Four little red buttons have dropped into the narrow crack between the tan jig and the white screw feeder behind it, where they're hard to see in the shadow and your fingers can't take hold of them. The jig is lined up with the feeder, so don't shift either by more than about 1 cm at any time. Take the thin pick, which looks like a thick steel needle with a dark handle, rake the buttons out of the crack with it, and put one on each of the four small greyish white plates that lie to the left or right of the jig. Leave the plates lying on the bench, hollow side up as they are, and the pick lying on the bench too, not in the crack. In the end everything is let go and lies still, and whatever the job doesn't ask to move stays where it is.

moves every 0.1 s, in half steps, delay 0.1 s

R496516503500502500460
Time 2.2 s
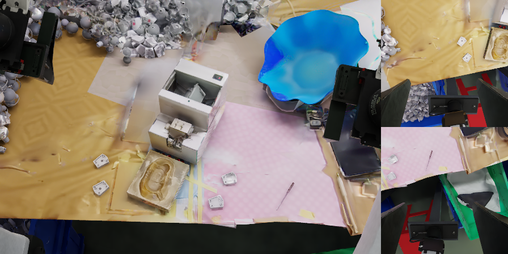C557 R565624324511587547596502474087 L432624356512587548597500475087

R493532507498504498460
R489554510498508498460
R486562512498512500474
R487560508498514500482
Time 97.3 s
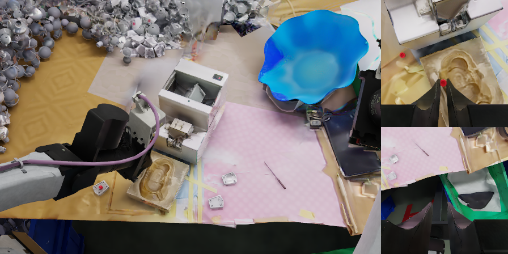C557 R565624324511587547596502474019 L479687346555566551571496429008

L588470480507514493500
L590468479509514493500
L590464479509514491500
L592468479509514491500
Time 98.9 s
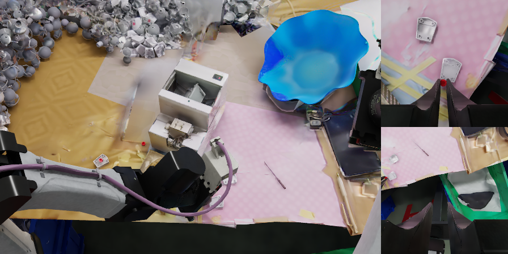C557 R565624324511587547596502474019 L511696328566566535549497413008

L529492504505500493500
L533490505505502491500
L529490504505502491500
L525488503503502494500
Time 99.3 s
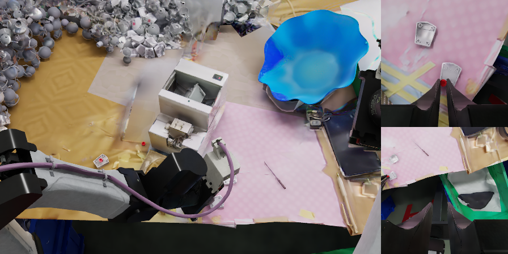C557 R565624324511587547596502474019 L513697329568564536549497413008

L520490499
L518490499
L518490499
L518490499
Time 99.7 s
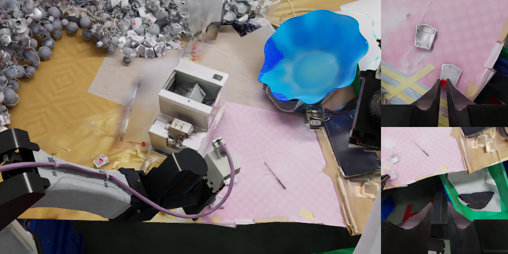C557 R565624324511587547596502474019 L513697329568564536549497413008

L516490500
L516490498
L512490498
L508490501
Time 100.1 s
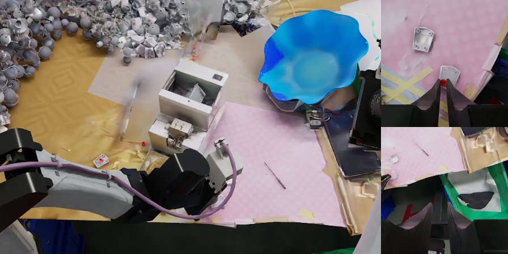C557 R565624324511587547596502474019 L514697329568563536548498412008

L506490503
L505492503
L502494502
L502496502
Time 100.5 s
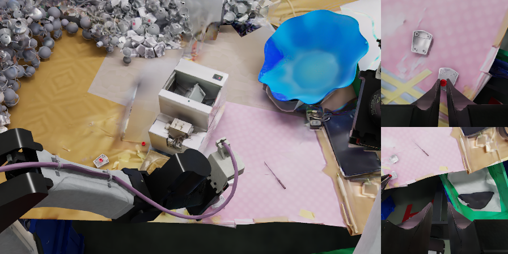C557 R565624324511587547596502474019 L515696329569563536548497412008

L500496502
L500496502
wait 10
L502496498
L503496494
L503498494
L503496495
L503498495500502500513
L503496495502502500513
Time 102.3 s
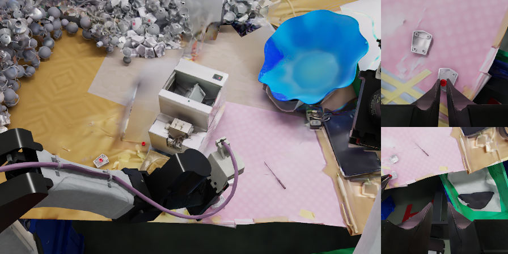C557 R565624324511587547596502474019 L515696329569563536548497412009

L503498495502502500509
L503498495
L503498495
hold
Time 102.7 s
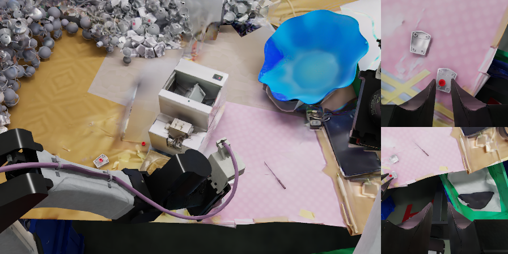C557 R565624324511587547596502474019 L515696329569563536548497412020

L513464504505500493500
L524430513508500485500
L513420518506500487500
L493434521501500494500
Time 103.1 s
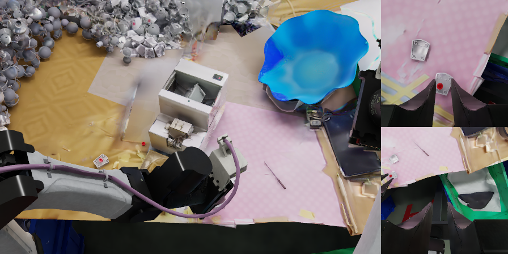C557 R565624324511587547596502474019 L518690329572559537547497412020

L455470525497506505507
L431490530497512508507
L425498527497518508500
L422504521499524508500
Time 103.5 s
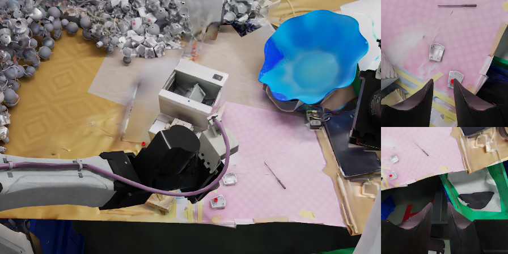C557 R565624324511587547596502474019 L512681335572558537548497412026

L418516520497530508500
L416518520497532508500
L422512523501536504500
L431502524504538499500
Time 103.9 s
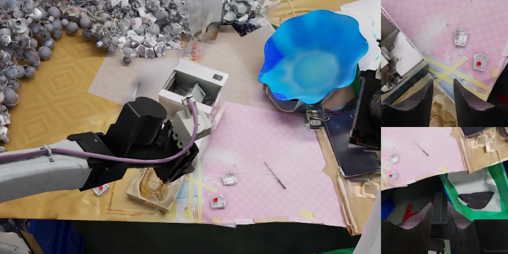C557 R565624324511587547596502474019 L499679342573560533542498409026

L435496527506538497500
L462492513506532497500
L464492519505532495500
L455500523501532496500
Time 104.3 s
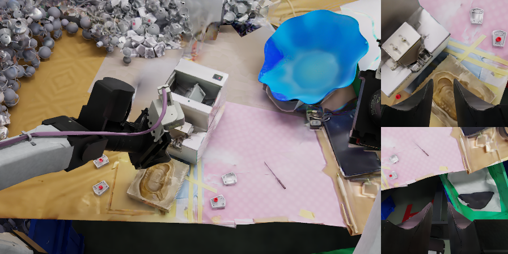C557 R565624324511587547596502474019 L488679348575561525531500405026

L436514533500532498500
L458516520499530496500
L463516525503532494500
L458516534505532493500
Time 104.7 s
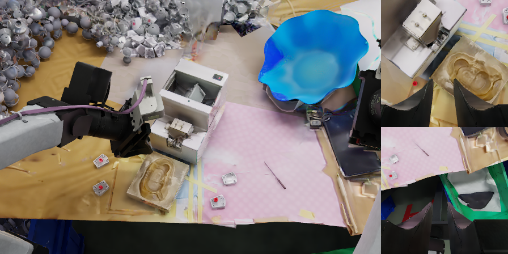C557 R565624324511587547596502474019 L478681353576563516522499403026

L446520548505532493500
L455532551507532493500
L467538555511532490500
L481534539509526489500
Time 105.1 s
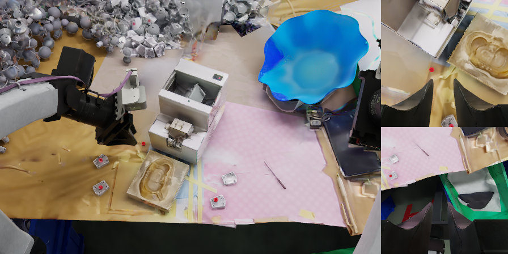C557 R565624324511587547596502474019 L469684361576564507511498401026

L502538514505520489500
L520538495501516490500
L526542484493512491500
L521538479489508493500
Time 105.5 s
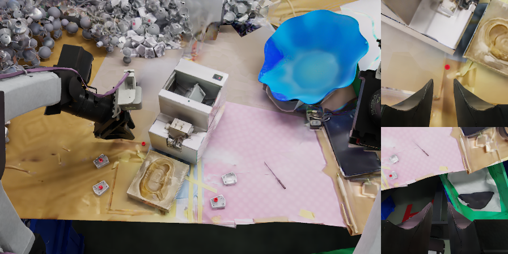C557 R565624324511587547596502474019 L468689366578563505503504400026

L517538477487506496500
L514538482489504495500
L509542481488502498500
L509544477486502498500
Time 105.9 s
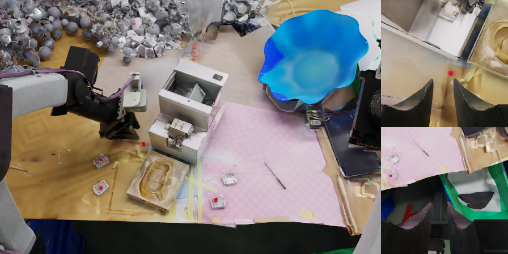C557 R565624324511587547596502474019 L470691368578562504501506400026

L509544475484500498500
L509548475482500499500
L506544471482500499500
L504544469482500499500
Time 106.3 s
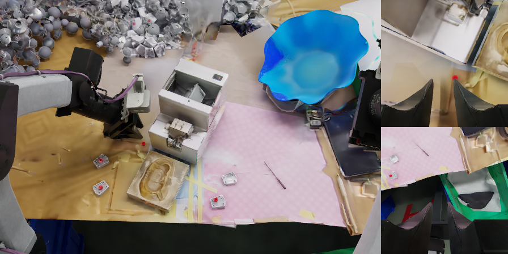C557 R565624324511587547596502474019 L472693369578562504500507400026

L504542471484500498500
L504540469482500499500
L501538465480500501500
L500534468482500501500
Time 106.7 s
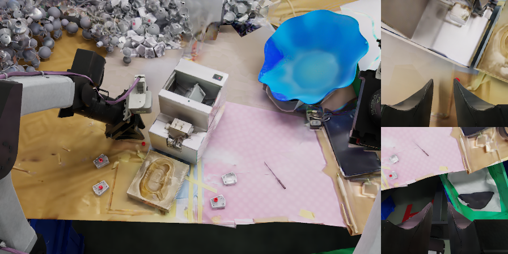C557 R565624324511587547596502474019 L472694369579562504500507400026

L500534468482500501500
L498534468482500499500
L500534468484500498500
L498528472486500498500
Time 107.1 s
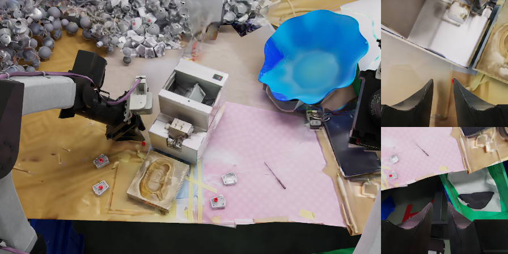C557 R565624324511587547596502474019 L472696368578562503500504400026

L502512484492502497500
L503502494
L504498497
hold
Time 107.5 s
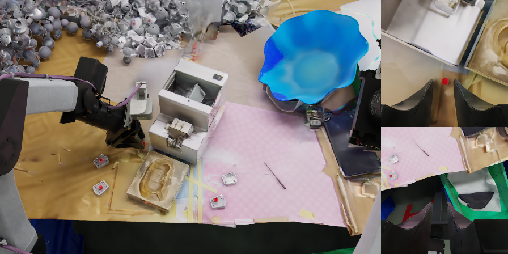C557 R565624324511587547596502474019 L472698366578562500500500400026

hold
hold
hold
hold
